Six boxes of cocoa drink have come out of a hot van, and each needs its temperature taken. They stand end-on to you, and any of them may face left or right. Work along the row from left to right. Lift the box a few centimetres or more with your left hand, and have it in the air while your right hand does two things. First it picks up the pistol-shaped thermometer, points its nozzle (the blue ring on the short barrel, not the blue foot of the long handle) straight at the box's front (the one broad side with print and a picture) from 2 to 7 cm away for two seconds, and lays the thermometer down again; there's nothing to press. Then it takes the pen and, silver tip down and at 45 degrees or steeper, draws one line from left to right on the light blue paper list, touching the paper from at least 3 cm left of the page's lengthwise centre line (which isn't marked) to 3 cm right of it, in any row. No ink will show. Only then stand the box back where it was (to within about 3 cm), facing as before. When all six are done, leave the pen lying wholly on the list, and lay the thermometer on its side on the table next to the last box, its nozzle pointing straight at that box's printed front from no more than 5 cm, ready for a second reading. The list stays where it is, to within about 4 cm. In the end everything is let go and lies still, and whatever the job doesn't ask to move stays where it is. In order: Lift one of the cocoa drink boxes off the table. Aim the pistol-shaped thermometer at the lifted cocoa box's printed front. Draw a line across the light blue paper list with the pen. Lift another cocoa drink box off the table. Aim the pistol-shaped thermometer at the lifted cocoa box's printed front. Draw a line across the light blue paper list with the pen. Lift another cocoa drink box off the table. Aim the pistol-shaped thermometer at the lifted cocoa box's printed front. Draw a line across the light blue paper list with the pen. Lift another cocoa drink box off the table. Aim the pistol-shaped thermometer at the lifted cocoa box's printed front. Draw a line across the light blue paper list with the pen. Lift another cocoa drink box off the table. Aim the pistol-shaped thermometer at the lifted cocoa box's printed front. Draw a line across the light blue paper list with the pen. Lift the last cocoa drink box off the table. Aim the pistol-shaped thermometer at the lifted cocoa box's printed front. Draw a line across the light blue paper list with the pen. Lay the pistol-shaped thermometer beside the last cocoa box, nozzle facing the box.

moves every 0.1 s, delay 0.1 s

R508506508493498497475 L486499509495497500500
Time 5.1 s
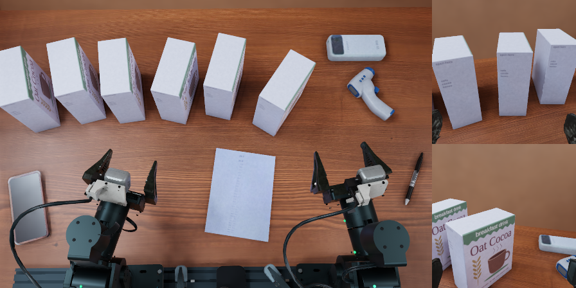C572 R561669306481494598598499519094 L457678306525510596597502475095

R515512517486497494475 L473498519491495500500
R522517527478492490489 L458494530485492499500
R520508531477486488500 L454482536485494499500
R521502535478482486500 L451475540485495500500
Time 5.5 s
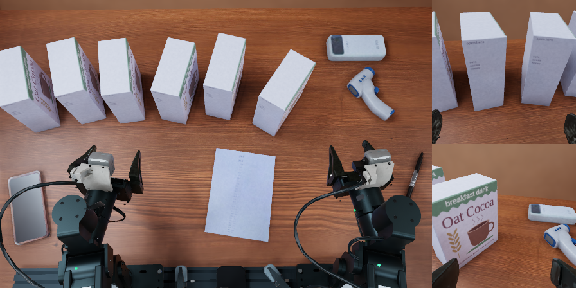C572 R570680312485520597599501515070 L444682312513527596599496488095

R521502536478480484500 L448475543486495501500
R525502538479481482500 L446475544486494502500
R531501542481482481500 L443476544485493503500
R536502544482484480500 L440476544485492504500
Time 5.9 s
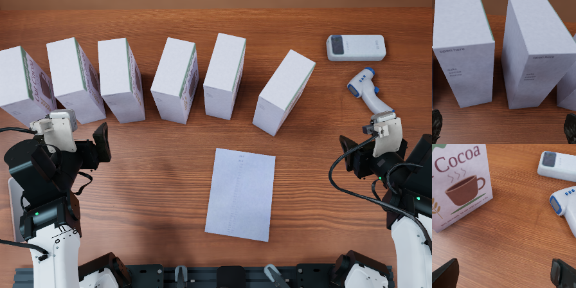C572 R578690321474558577595504530070 L426681325505551586599490501095

R541505546481485479500 L436475546486490505500
R544508545479486478500 L432478545484488505500
R547511546478487478500 L428481544483487505500
R547513545478487478500 L426482543483486506500
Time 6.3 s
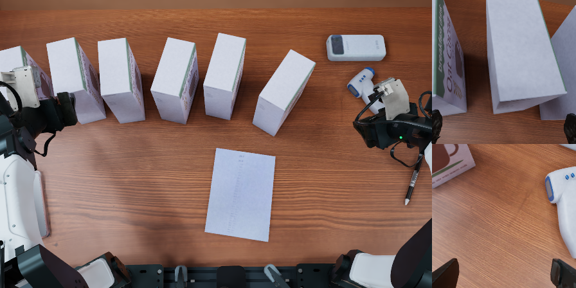C572 R589696332473582550590504543070 L408678339498570571598489513095

R545515544477487479500 L425483542483486507500
R537512538482489482500 L435486534486487507500
R532510533486491484500 L443488528489489507500
R521503521493494488500 L463491515495492505500
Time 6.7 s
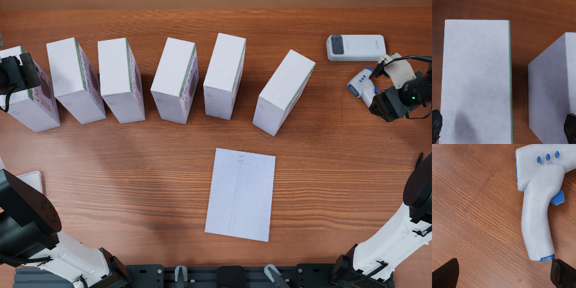C572 R601702343482596521585505552070 L388676351489584552596495527095

R513499515499495492500 L476492509500495505500
R506496508501497495500 L492491504502498503500
R504496508502498497500 L499487506504501502500
R502496508501498498500 L499487506504501501500
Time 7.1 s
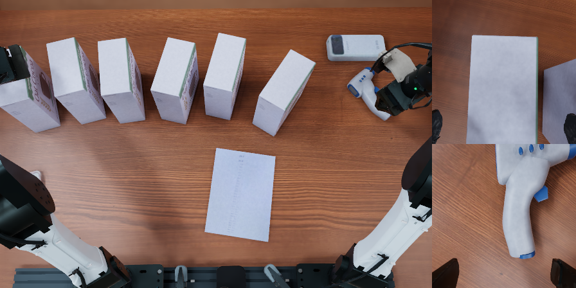C572 R605703346488598516584502555070 L383676353485586549595499531095

R502496508 L499488506503501501500
R502496509502498499500 L499488506504501501500
R501498508 L499488506504501501500
R501499508 L499489506504501501500
